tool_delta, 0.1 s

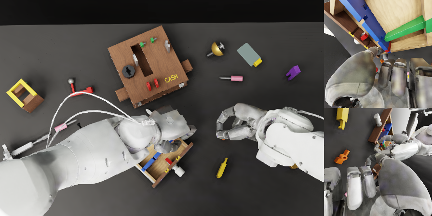R 143 947 162, -64 71 -28, -34 -59 -73, 0, tips -42 -88 187, -40 -93 186, -23 -75 100, -5 -78 94, 15 -85 83. L 55 995 140, 21 96 -17, 61 1 79, 4, tips -36 90 189, -36 101 188, -17 77 102, 2 78 96, 21 80 84. Camera 1026, 0 97 23, 100 0 0

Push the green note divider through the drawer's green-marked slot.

R500500500500500500500t500500500i500500500 L499499502501500505496m500500500
